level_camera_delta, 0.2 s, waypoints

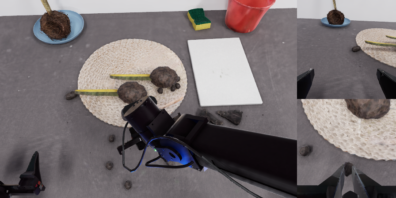R -14 541 245, -27 82 50, 87 -1 49, 11. L -303 489 152, 2 24 97, 100 -6 -1, 92. Camera 602, 0 84 54, 100 0 0

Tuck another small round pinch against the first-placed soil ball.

R512501562499489500496 L500500500
